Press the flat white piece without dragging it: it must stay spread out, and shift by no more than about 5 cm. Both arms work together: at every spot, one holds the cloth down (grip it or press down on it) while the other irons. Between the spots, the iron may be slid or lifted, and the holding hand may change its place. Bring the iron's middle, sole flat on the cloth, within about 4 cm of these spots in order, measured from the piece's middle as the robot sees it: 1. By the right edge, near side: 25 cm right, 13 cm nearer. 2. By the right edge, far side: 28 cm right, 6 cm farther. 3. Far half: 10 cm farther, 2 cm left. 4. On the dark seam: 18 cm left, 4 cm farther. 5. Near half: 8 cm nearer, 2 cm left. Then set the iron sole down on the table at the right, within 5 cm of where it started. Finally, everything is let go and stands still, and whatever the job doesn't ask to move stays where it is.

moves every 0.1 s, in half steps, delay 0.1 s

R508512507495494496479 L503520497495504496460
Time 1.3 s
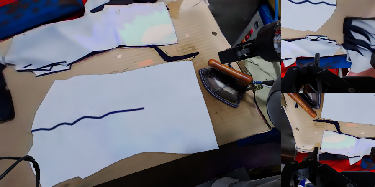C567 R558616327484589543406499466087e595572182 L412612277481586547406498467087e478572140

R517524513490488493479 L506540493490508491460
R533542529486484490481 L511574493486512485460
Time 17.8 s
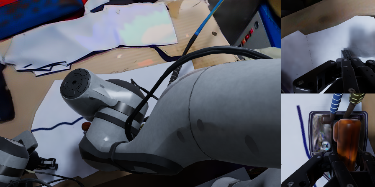C567 R482687297515599499499499400031e554548252 L424713267536593495407536499000e448552231

R500518492501510502490 L499508496
R485508495501506502490 L499508496
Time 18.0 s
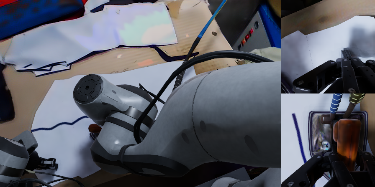C567 R486690296515599498495499400031e554548253 L424713267536593495407536499000e448552231

R485506495501504502490 L499508496
R490506493 L499508496
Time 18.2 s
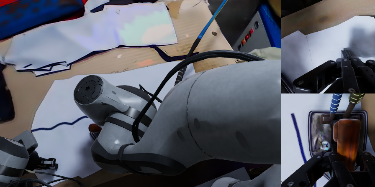C567 R485692296514599498494499400031e553548253 L424713267536593495407536499000e448552231

R490510493 L499508496
R490510493 L499508496
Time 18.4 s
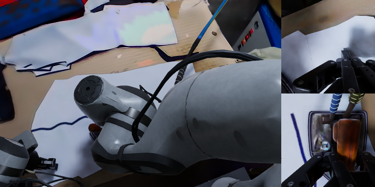C567 R485692296514599498493499400031e553548254 L424713267536593495407536499000e448552231

R490508493 L499508496
R490508493 L499508496
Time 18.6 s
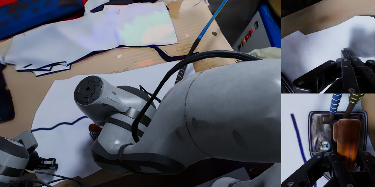C567 R485692296514599498493499400031e553548254 L424713267536593495407536499000e448552231

R490506493 L499508496
R490506493 L499508496
R490506493 L499508496
R490506493 L499508496
R490506493 L499508496
R490506493 L499508496
R490506493 L499508496
R490506493 L499508496
R490506493 L499508496
R490506493 L499508496
R490486493 L499508496
R492466493 L499508496
R522446509 L499508496
R552432522499504502490 L499508496
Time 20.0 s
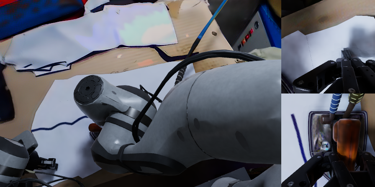C567 R486690296514599498493499400031e555548252 L424713267536593495407536499000e448552231

R587452538499508502490 L499488496
R598480544500512500490 L499468496
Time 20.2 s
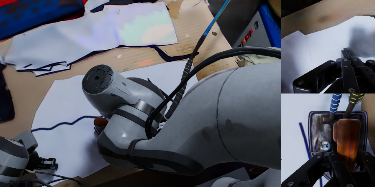C567 R493685300514599498490499400031e561546249 L424713267536593495407536499000e448551230

R598496548500514500490 L497436495
R595488551501514502490 L495414494
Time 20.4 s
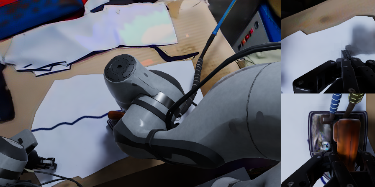C567 R505685305515599496485499401031e566545247 L423709267535594494406535499000e447549224

R595482551503516503490 L490406491
R598484550502516501490 L488410490
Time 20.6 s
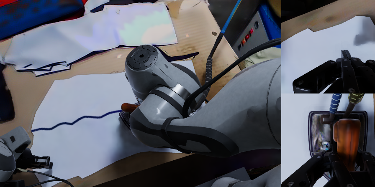C567 R515685310514599496478499402031e570545246 L423699267535593495406535499000e445546210

R600488551502516501490 L486414490
R598486556501518502490 L486414492
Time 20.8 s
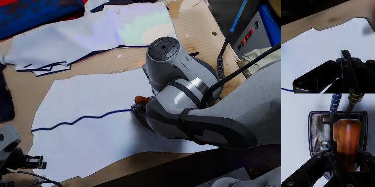C567 R527685315514599495472499404031e574544245 L421690266535593495407535499000e444545196

R600484557502520501490 L487430494
R599486554502520501490 L490448493
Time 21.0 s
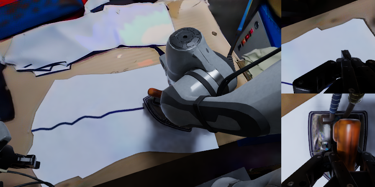C567 R538685320513599494464499407031e576544245 L420681266535593495406535499000e445546187

R599488554502518501490 L497478497
R600486557502518501490 L501494498
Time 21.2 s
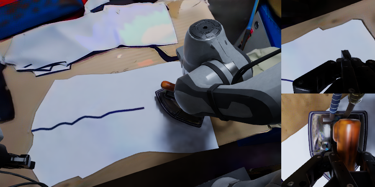C567 R549685325512599493457499410031e577544246 L419677265535593495406535499000e446546183

R601486559501518498490
R601488559501516498490
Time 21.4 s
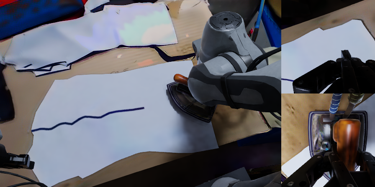C567 R560685331511599492450499413031e578545247 L419676265535593495406535499000e446546182

R599488559502516501490
R599486559502514501490
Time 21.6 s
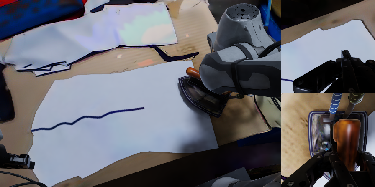C567 R571685336511599491445499417031e578545251 L419676265535593495406535499000e446546182

R585490552502512501490
R568494545500510500490
